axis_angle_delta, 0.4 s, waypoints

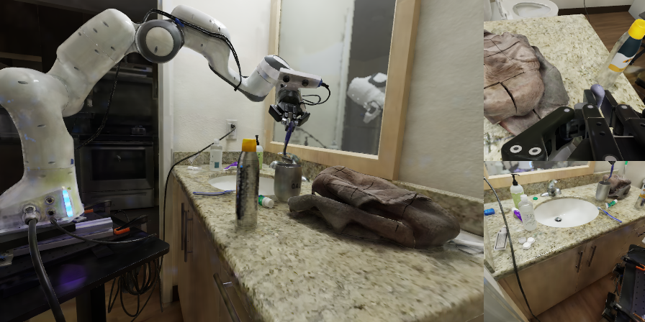R 443 -502 227, -71 -41 -58, -59 80 16, 14. Camera -213 -811 219, 80 58 -14, 59 -80 4

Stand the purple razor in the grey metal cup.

position: 0.0 -0.2 -6.3; rotation: -0.47 -0.74 -0.49 1.5; gripper: 0.0
